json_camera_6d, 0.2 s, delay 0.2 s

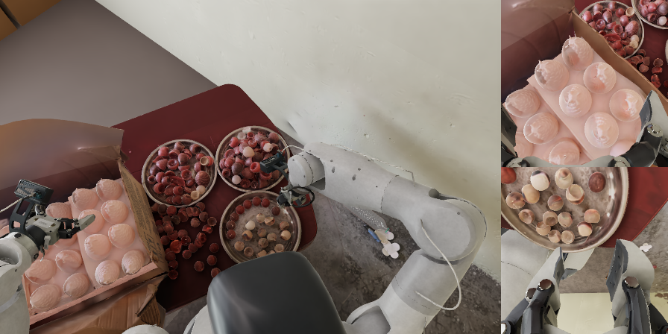R 110 105 1055, -16 44 88, 85 -40 35, 45. L -440 99 871, 24 -46 86, 95 28 -12, 126. Camera 1169, -1 -42 -91
{"right": {"position": [0.110, 0.105, 1.055], "rotation": [-0.509, -0.805, 0.306, 0.845, -0.400, 0.355], "gripper": 0.045}, "left": {"position": [-0.440, 0.099, 0.871], "rotation": [0.182, -0.844, -0.504, 0.953, 0.277, -0.120], "gripper": 0.126}}

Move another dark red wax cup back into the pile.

{"right": {"position": [0.123, 0.101, 1.054], "rotation": [-0.545, -0.788, 0.288, 0.822, -0.435, 0.367], "gripper": 0.044}, "left": {"position": [-0.440, 0.099, 0.871], "rotation": [0.182, -0.844, -0.504, 0.953, 0.277, -0.120], "gripper": 0.126}}
